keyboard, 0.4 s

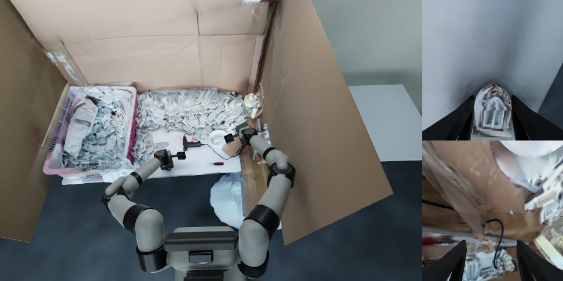R 160 1125 687, 6 94 35, -32 -31 89, 50. L -267 1215 545, 0 100 -1, 25 -1 -97, 37. Camera 1228, -2 86 51, 100 2 0

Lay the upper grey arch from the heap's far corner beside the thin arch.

L> f1 s1 k1 z16
